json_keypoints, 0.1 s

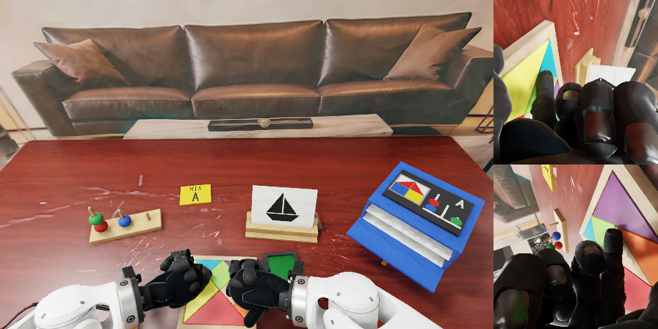R 433 -10 17, 54 6 -84, -27 -93 -25, 40, tips -60 -128 168, -30 -173 164, -30 -151 102, -14 -149 95, -3 -130 70. L 444 119 21, 51 -4 -86, 40 -87 28, 40, tips -33 130 203, -15 171 193, -1 133 118, 2 131 100, 14 126 83. Camera 165 -9 616, 73 1 -68, 1 -100 0
{"right": {"points": [367.4, -17.4, 117.9, 440.8, 17.9, 24.8, 424.6, -37.8, 10.1], "thumb": [-59.8, -128.2, 167.6], "index": [-29.6, -173.3, 164.1], "middle": [-30.3, -150.8, 101.7], "ring": [-13.8, -149.2, 95.1], "little": [-2.6, -130.1, 69.5]}, "left": {"points": [382.9, 124.7, 124.2, 456.1, 93.2, 29.5, 431.9, 145.6, 12.5], "thumb": [-32.6, 130.2, 203.0], "index": [-14.8, 171.4, 193.2], "middle": [-0.8, 133.3, 118.0], "ring": [2.2, 131.3, 99.6], "little": [14.2, 126.0, 83.4]}}

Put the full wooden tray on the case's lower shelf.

{"right": {"points": [365.4, -10.8, 120.8, 438.7, 26.4, 28.3, 422.9, -29.6, 12.8], "thumb": [-59.7, -127.7, 167.7], "index": [-29.2, -172.7, 163.8], "ring": [-13.9, -149.2, 95.1]}, "left": {"points": [380.9, 114.5, 125.5, 453.0, 81.6, 30.6, 429.6, 133.7, 13.5], "thumb": [-32.4, 129.5, 203.2], "index": [-15.0, 171.6, 193.3], "middle": [-0.9, 133.3, 117.9], "little": [14.3, 125.9, 83.5]}}
